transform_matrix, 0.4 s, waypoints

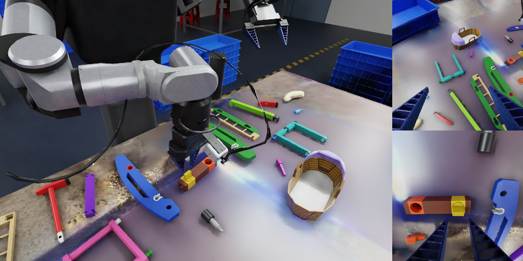R 348 -42 74, -1 0 -100, 13 -99 0, 36. L 246 419 293, 75 -31 -58, -39 -92 -1, 103. Camera 720 -321 550, -61 51 -60, 64 77 0
right matrix: 0.991 0.131 -0.008 0.348 0.131 -0.991 0.002 -0.042 -0.007 -0.003 -1.000 0.074; gripper: 0.036
left matrix: 0.535 -0.388 0.751 0.246 -0.233 -0.922 -0.310 0.419 0.812 -0.009 -0.583 0.293; gripper: 0.103

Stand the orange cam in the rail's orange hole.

right matrix: 0.874 0.479 0.084 0.318 0.464 -0.874 0.146 -0.017 0.143 -0.089 -0.986 0.074; gripper: 0.048
